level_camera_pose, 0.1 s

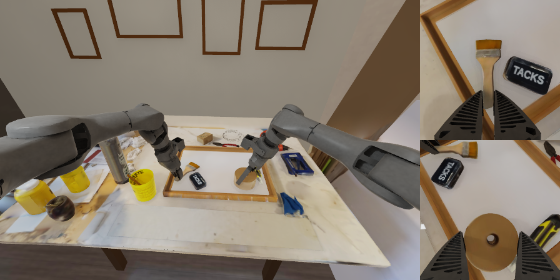R 169 586 600, -27 94 21, 61 -1 80, 113. L -159 614 620, 12 96 27, 82 6 -57, 23. Base. Camera 661, 0 54 84, 100 0 0
R542646400473594521561499580113 L460653405512596527582506443023 B500500500

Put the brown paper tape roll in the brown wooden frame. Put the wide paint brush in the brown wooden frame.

R542648400473594521561500580077 L460655405512596527582506443000
